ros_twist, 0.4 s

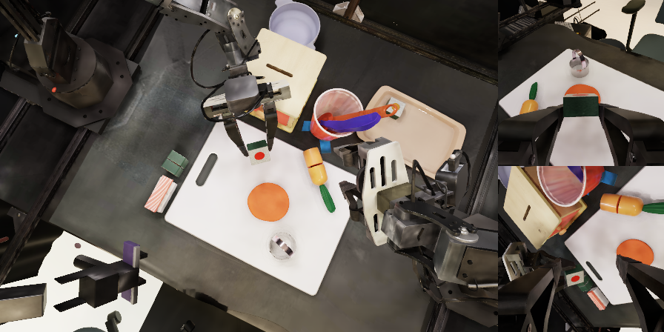R 16 -105 208, 40 44 -81, -59 -55 -59, 57. L 3 39 138, -63 -55 -54, -62 78 -8, 35. Camera -137 -9 707, 18 8 -98, 43 -90 0

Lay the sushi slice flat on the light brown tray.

right_twist: {linear: {x: -0.029, y: 0.078, z: -0.010}, angular: {x: 0.07, y: -0.14, z: 0.18}}
right_gripper: {position: 0.058}
left_twist: {linear: {x: 0.012, y: -0.055, z: 0.024}, angular: {x: -0.09, y: 0.22, z: 0.29}}
left_gripper: {position: 0.000}
